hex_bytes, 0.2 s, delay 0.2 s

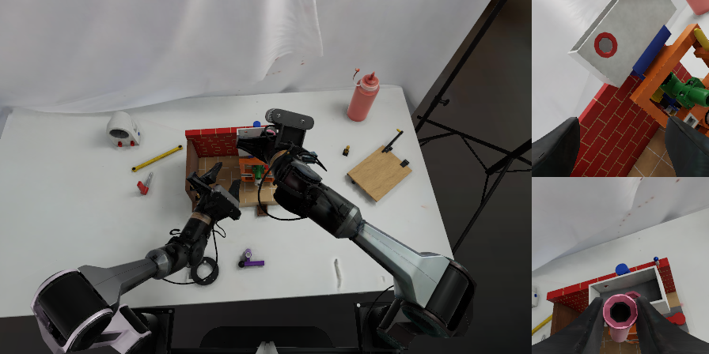R 5 596 375, -19 58 79, 94 35 -3, 23. L -103 741 351, 33 21 92, 61 69 -38, 61. Camera 940, -1 91 42, 100 1 0

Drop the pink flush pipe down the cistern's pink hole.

8607AF8958277D5665FFF8047F880380080080061B
